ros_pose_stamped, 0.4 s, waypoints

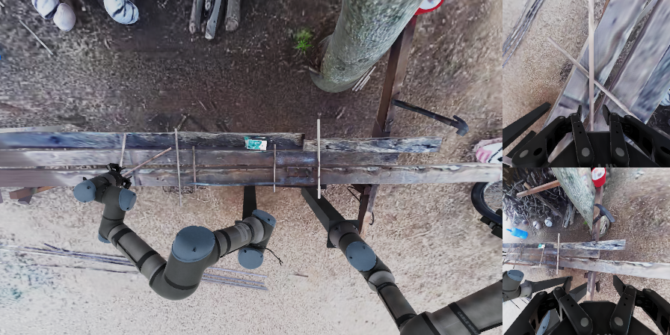R 288 -575 400, 32 38 -87, 12 -93 -36, 88. L 356 852 39, -2 4 -100, 88 47 0, 47. Camera 618 251 1147, -21 -1 -98, -1 -100 1
right_pose: {position: {x: 0.2876, y: -0.5755, z: 0.4002}, orientation: {x: -0.967, y: -0.028, z: -0.169, w: 0.190}}
right_gripper: {position: 0.0875}
left_pose: {position: {x: 0.3556, y: 0.8517, z: 0.0390}, orientation: {x: -0.512, y: -0.859, z: -0.011, w: 0.016}}
left_gripper: {position: 0.0471}

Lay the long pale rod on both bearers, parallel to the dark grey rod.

right_pose: {position: {x: 0.2876, y: -0.5754, z: 0.4003}, orientation: {x: -0.967, y: -0.028, z: -0.169, w: 0.190}}
right_gripper: {position: 0.0876}
left_pose: {position: {x: 0.3556, y: 0.8518, z: 0.0212}, orientation: {x: -0.513, y: -0.858, z: -0.012, w: 0.015}}
left_gripper: {position: 0.0464}
